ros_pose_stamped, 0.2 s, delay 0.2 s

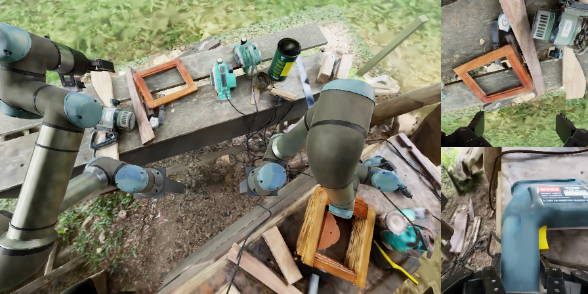R 43 -802 91, 25 -46 -85, -87 -49 1, 48. L 380 360 433, 50 -1 -86, 0 100 -1, 87. Camera -85 -76 989, 28 -1 -96, -1 -100 0
right_pose: {position: {x: 0.0429, y: -0.8024, z: 0.0911}, orientation: {x: 0.830, y: -0.486, z: 0.234, w: 0.141}}
right_gripper: {position: 0.0478}
left_pose: {position: {x: 0.3801, y: 0.3596, z: 0.4326}, orientation: {x: -0.002, y: 0.966, z: -0.006, w: 0.260}}
left_gripper: {position: 0.0874}

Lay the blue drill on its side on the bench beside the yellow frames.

right_pose: {position: {x: 0.0437, y: -0.7992, z: 0.0849}, orientation: {x: 0.826, y: -0.485, z: 0.247, w: 0.146}}
right_gripper: {position: 0.0082}
left_gripper: {position: 0.0875}
